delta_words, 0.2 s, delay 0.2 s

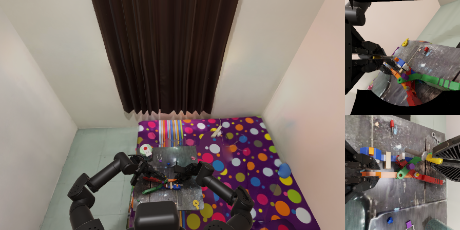R 55 1297 477, -50 87 -3, -5 0 100, 16. L -29 1180 446, 78 62 -12, -31 54 78, 10. Camera 1335, 2 76 65, 100 -2 0

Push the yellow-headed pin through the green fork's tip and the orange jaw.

R right 0 tipaway 0 close 16 L right 2 down 6 away 8 tipaway 8 cw 1 tipleft 7 close 10
